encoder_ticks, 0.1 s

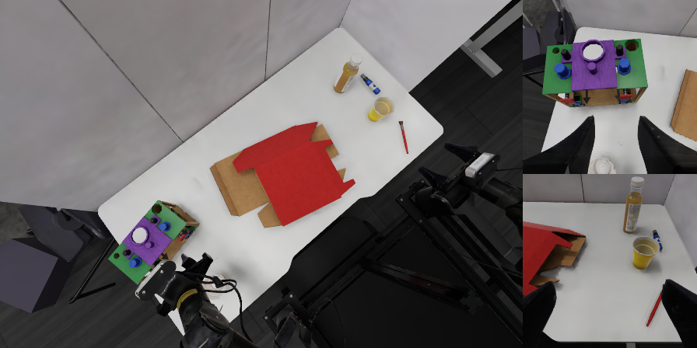R joints 2 -2 -23 0 59 -2, 117 -310 237, 88 3 -48, 4 -100 1, 100. L joints 16 72 -73 -3 58 8, 324 403 309, 57 14 -81, 19 -98 -4, 39. Camera 280 197 948, 15 -13 -98, -62 -78 1
2072,2023,1782,2043,2717,2024,100,2231,2868,1221,2016,2707,2139,39

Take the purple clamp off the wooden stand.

2072,2023,1782,2043,2717,2024,100,2257,2974,1151,2001,2694,2149,38
